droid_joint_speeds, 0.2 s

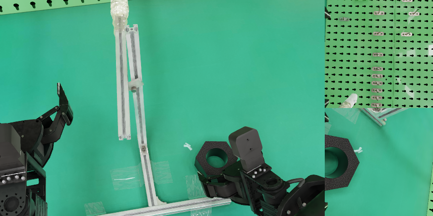R joints -21 -18 41 -70 -34 25 -11, 563 -109 42, 72 26 -64, 34 -94 0, 112. L joints -7 6 -2 -93 7 4 4, 633 250 323, 100 4 8, 3 -100 3, 112. Camera 228 76 847, 53 -8 -85, -16 -99 0

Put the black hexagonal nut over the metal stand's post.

[-0.06, 0.10, 0.03, 0.26, 0.06, -0.14, 0.07, 0.00, 0.00, 0.00, 0.00, 0.00, 0.00, 0.00, 0.00, 0.00]
